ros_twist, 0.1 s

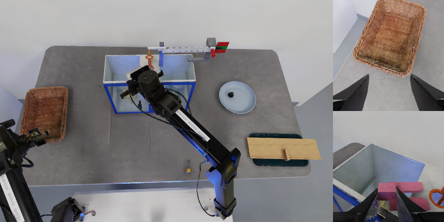R 468 60 319, 77 47 -43, 53 -85 3, 21. L 254 435 251, 57 26 -78, 42 -91 0, 53. Camera 7 -18 1002, 42 -6 -91, -3 -100 5

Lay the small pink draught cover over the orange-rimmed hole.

right_twist: {linear: {x: 0.017, y: -0.006, z: -0.008}, angular: {x: -0.01, y: 0.03, z: -0.01}}
right_gripper: {position: 0.000}
left_twist: {linear: {x: 0.000, y: 0.000, z: 0.000}, angular: {x: 0.00, y: 0.00, z: 0.00}}
left_gripper: {position: 0.053}
